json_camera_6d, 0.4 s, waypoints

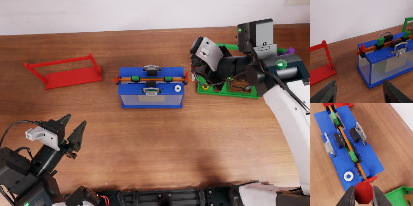R 123 -100 585, -59 -13 80, 45 -87 19, 17. L -226 53 568, 40 -76 51, 91 39 -14, 47. Camera 797, 0 -35 -94
{"right": {"position": [0.123, -0.100, 0.585], "rotation": [-0.672, -0.476, -0.567, 0.454, -0.870, 0.193], "gripper": 0.017}, "left": {"position": [-0.226, 0.053, 0.568], "rotation": [0.087, -0.523, -0.848, 0.911, 0.387, -0.145], "gripper": 0.047}}

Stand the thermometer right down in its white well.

{"right": {"position": [0.094, -0.090, 0.577], "rotation": [-0.552, -0.488, -0.676, 0.444, -0.858, 0.257], "gripper": 0.000}, "left": {"position": [-0.226, 0.053, 0.568], "rotation": [0.086, -0.523, -0.848, 0.910, 0.387, -0.146], "gripper": 0.046}}
